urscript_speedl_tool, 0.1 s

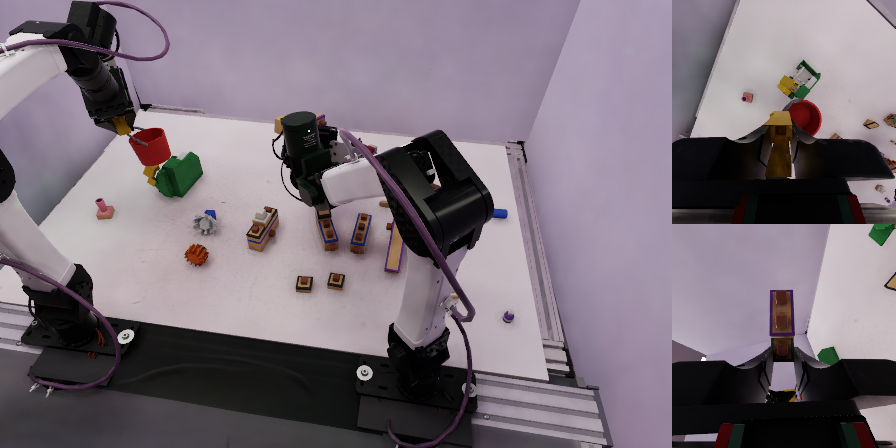R -81 497 765, 1 18 98, -11 98 -17, 31. L -436 495 777, -17 79 59, 93 -7 36, 23. Camera 727, 0 71 70, 100 0 0

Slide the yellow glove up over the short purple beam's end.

speedl(in_tool([0.000, 0.000, 0.000, 0.00, 0.00, 0.00]), a=5) # right
rq_move(201) # right
speedl(in_tool([-0.147, 0.009, 0.009, 0.22, -0.04, -0.15]), a=5) # left
rq_move(227) # left
